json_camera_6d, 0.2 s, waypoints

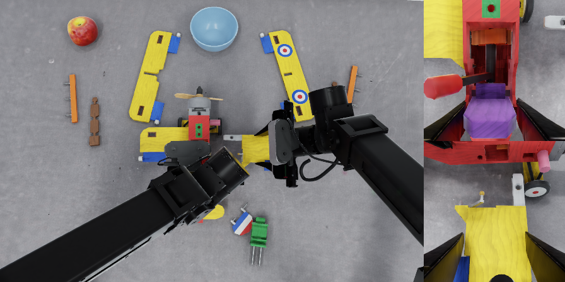R 106 15 732, -66 13 74, 1 -98 19, 59. L -27 69 706, -1 -12 99, 100 -1 1, 44. Camera 766, 0 -32 -95
{"right": {"position": [0.106, 0.015, 0.732], "rotation": [-0.755, -0.131, -0.643, 0.012, -0.982, 0.186], "gripper": 0.059}, "left": {"position": [-0.027, 0.069, 0.706], "rotation": [-0.009, -0.993, -0.116, 1.000, -0.009, 0.005], "gripper": 0.044}}

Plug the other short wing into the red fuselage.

{"right": {"position": [0.101, 0.006, 0.737], "rotation": [-0.760, -0.112, -0.641, 0.005, -0.986, 0.167], "gripper": 0.048}, "left": {"position": [-0.027, 0.069, 0.706], "rotation": [-0.007, -0.993, -0.114, 1.000, -0.008, 0.005], "gripper": 0.032}}
